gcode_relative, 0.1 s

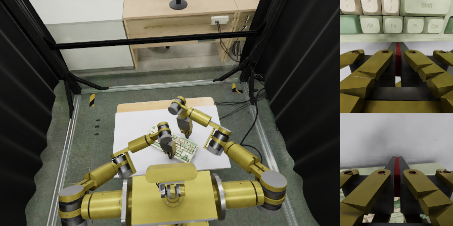R 451 -135 42, -25 -13 -96, -52 -82 25, 0. L 317 -7 35, -18 -9 -98, -54 -83 18, 0. Camera -102 0 1312, 51 -2 -86, -7 -100 -2

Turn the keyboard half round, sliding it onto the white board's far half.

T1 G91 G1 X0.3 Y-1.1 Z0.0 A-0.7 B-0.7 C-0.2 S0.0
T2 G91 G1 X-0.7 Y0.4 Z-0.4 A0.9 B0.5 C-0.5 S0.0
